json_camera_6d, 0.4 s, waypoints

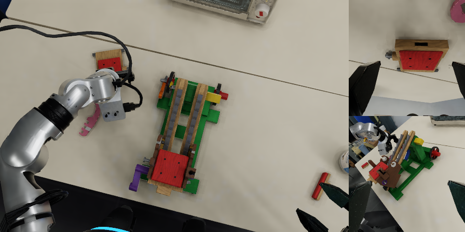R 241 145 571, -67 -61 42, 72 -39 58, 81. L -152 -92 813, -5 -21 98, -99 16 -1, 81. Camera 808, 0 -26 -97
{"right": {"position": [0.241, 0.145, 0.571], "rotation": [0.192, -0.693, -0.695, 0.715, -0.386, 0.582], "gripper": 0.081}, "left": {"position": [-0.152, -0.092, 0.813], "rotation": [0.156, 0.964, 0.217, -0.987, 0.162, -0.014], "gripper": 0.081}}

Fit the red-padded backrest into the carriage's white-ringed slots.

{"right": {"position": [0.241, 0.146, 0.571], "rotation": [0.192, -0.693, -0.695, 0.715, -0.386, 0.583], "gripper": 0.082}, "left": {"position": [-0.159, -0.096, 0.846], "rotation": [0.146, 0.965, 0.220, -0.987, 0.156, -0.029], "gripper": 0.082}}
